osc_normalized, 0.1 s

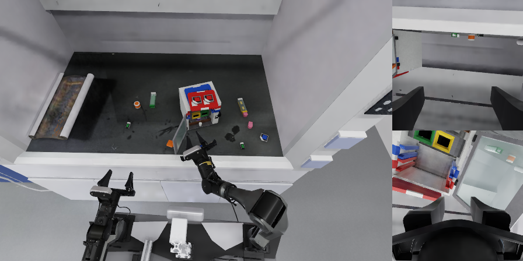R 357 -7 137, 92 38 -1, -36 85 -38, 39. L 187 282 90, 99 -8 -7, 7 100 -7, 86. Camera -86 -37 940, 51 2 -86, 6 -100 1

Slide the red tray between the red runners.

[0.020, -0.009, 0.011, 0.104, 0.044, 0.000, 0.07, 0.000, 0.000, 0.000, 0.000, 0.000, 0.000, -1.00]
